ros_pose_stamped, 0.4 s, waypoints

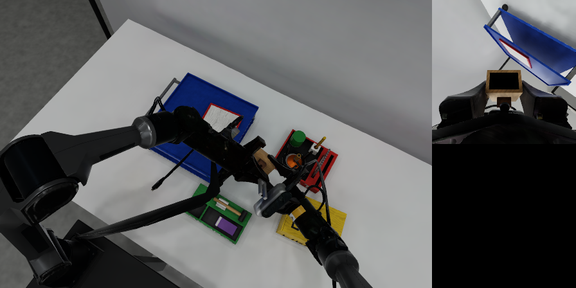R 424 9 173, 49 85 -20, -73 28 -62, 44. L 371 3 234, 10 -84 -54, -70 32 -63, 7. Camera 167 1 835, 34 20 -92, 52 -86 0
right_pose: {position: {x: 0.4239, y: 0.0086, z: 0.1732}, orientation: {x: -0.590, y: 0.502, z: 0.113, w: 0.622}}
right_gripper: {position: 0.0436}
left_pose: {position: {x: 0.3710, y: 0.0032, z: 0.2342}, orientation: {x: 0.358, y: -0.800, z: 0.460, w: 0.141}}
left_gripper: {position: 0.0074}

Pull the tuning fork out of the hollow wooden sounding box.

right_pose: {position: {x: 0.4145, y: 0.0244, z: 0.1882}, orientation: {x: -0.530, y: 0.584, z: 0.139, w: 0.598}}
right_gripper: {position: 0.0000}
left_pose: {position: {x: 0.3326, y: 0.1391, z: 0.2609}, orientation: {x: 0.279, y: -0.887, z: 0.365, w: -0.036}}
left_gripper: {position: 0.0000}
